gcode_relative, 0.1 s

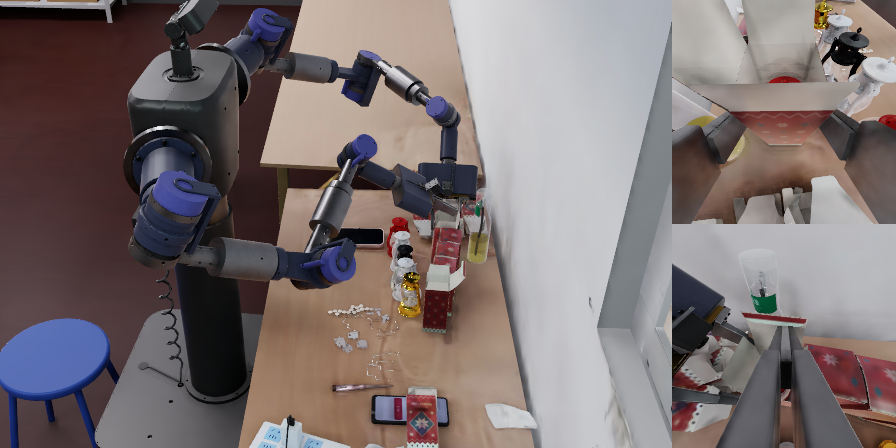R 566 148 179, 86 13 -50, 14 -99 -1, 0. L 556 184 107, 0 -77 -64, -100 0 0, 59. Camera 448 -1558 1290, -9 82 -56, 99 11 0

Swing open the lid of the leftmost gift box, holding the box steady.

T1 G91 G1 X2.9 Y0.1 Z-3.7 A0.1 B-0.1 C0.1 S0.0
T2 G91 G1 X0.3 Y0.1 Z0.0 A0.0 B0.1 C0.1 S48.2
